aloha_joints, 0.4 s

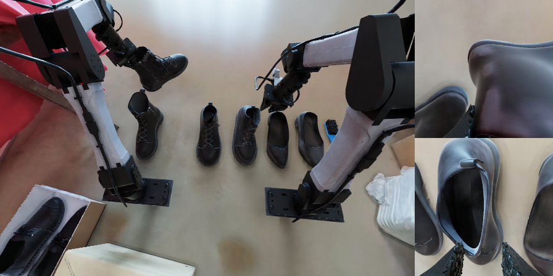R joints 6 111 68 -44 -16 9, 339 -167 163, 2 28 -96, -6 -96 -28, 33. L joints 17 132 115 -62 7 -29, 479 375 226, 22 -5 -97, 68 -70 19, 12. Camera -78 -1 719, 44 8 -89, 9 -100 -4
[0.289, 2.296, 2.007, -1.081, 0.114, -0.510, 0.12, 0.109, 1.941, 1.186, -0.766, -0.285, 0.163, 0.35]

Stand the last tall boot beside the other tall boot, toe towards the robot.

[0.269, 2.286, 2.027, -1.159, 0.168, -0.116, 0.00, 0.109, 1.941, 1.186, -0.766, -0.285, 0.163, 0.36]
